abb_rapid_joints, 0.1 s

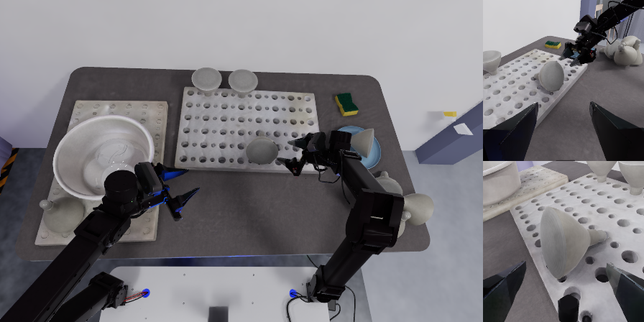R joints -8 109 71 -19 -58 -42, 439 -222 112, 39 81 -44, 83 -51 -20, 90. L joints -23 59 43 -4 33 12, 272 83 245, 49 -82 -31, -86 -52 0, 60. Camera 2 -2 925, 44 -7 -90, -2 -100 7
T_ROB_R: MoveAbsJ [-8.1,109.3,71.1,-19.4,-58.4,-42.4], vmax, fine, tool0;
T_ROB_R: g_MoveTo 90.4;
T_ROB_L: MoveAbsJ [-23.4,59.5,43.0,-4.4,33.4,12.3], vmax, fine, tool0;
T_ROB_L: g_MoveTo 59.9;

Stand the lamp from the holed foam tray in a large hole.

T_ROB_R: MoveAbsJ [-8.0,109.3,71.1,-19.4,-58.4,-42.3], vmax, fine, tool0;
T_ROB_R: g_MoveTo 91.2;
T_ROB_L: MoveAbsJ [-23.4,59.4,43.0,-4.4,33.3,12.3], vmax, fine, tool0;
T_ROB_L: g_MoveTo 60.3;
